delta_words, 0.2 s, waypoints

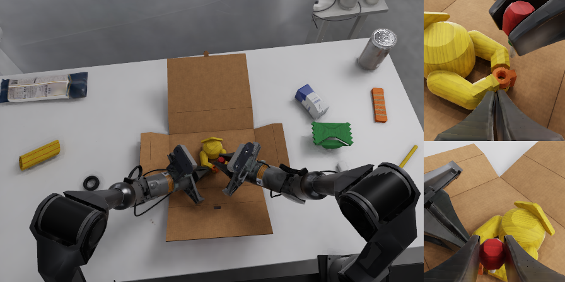R 2 808 325, -75 46 47, 53 0 85, 20. L -45 853 311, 70 57 43, 52 0 -86, 0. Camera 875, -3 90 43, 100 3 0

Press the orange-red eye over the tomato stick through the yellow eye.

R left 11 up 8 near 2 ccw 1 tipleft 1 close 20 L right 0 tipaway 0
